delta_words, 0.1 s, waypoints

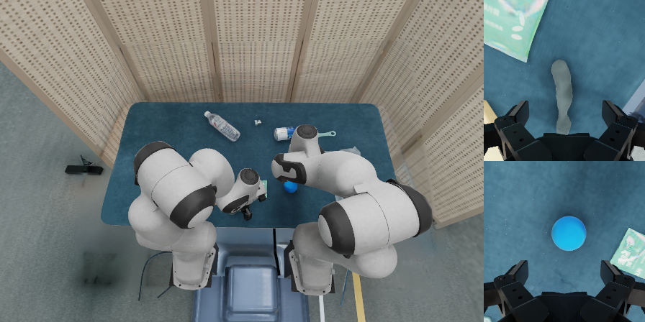R 214 1087 507, 2 100 1, -94 2 -34, 85. L -20 1188 373, -11 99 -4, 41 1 -91, 85. Camera 1218, -1 89 46, 100 1 0

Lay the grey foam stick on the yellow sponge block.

R left 2 up 16 near 3 tipnear 1 ccw 1 tipleft 1 open 1 L right 8 down 6 away 3 ccw 1 open 1
